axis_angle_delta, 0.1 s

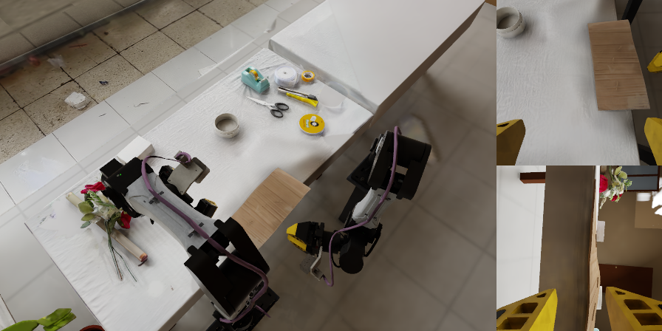R 48 54 0, 87 46 -16, 13 10 99, 38. L 243 203 202, -2 -71 -71, -100 1 2, 94. Camera -111 393 915, 37 -39 -84, -72 -69 0

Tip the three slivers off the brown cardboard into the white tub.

right position: 0.7 -0.9 1.1; rotation: 0.59 -0.44 -0.68 4.6; gripper: 3.7
left position: 0.1 0.2 0.0; rotation: 0.45 -0.59 0.67 0.4
